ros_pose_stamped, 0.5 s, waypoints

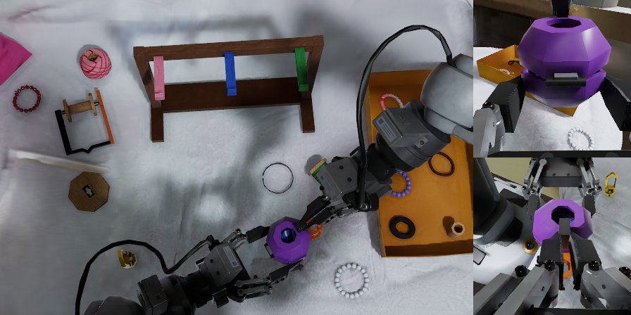R 363 -50 284, -46 59 -67, 85 51 -13, 9. L 341 -27 228, 51 -85 -12, -85 -52 13, 64. Camera 146 40 1229, 32 2 -95, 7 -100 0
right_pose: {position: {x: 0.3631, y: -0.0501, z: 0.2841}, orientation: {x: -0.470, y: -0.784, z: -0.147, w: 0.379}}
right_gripper: {position: 0.0090}
left_pose: {position: {x: 0.3406, y: -0.0265, z: 0.2278}, orientation: {x: 0.672, y: -0.328, z: 0.555, w: 0.365}}
left_gripper: {position: 0.0640}

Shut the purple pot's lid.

right_pose: {position: {x: 0.3646, y: -0.0555, z: 0.2731}, orientation: {x: -0.472, y: -0.783, z: -0.145, w: 0.378}}
right_gripper: {position: 0.0053}
left_pose: {position: {x: 0.3406, y: -0.0265, z: 0.2278}, orientation: {x: 0.671, y: -0.328, z: 0.556, w: 0.365}}
left_gripper: {position: 0.0232}
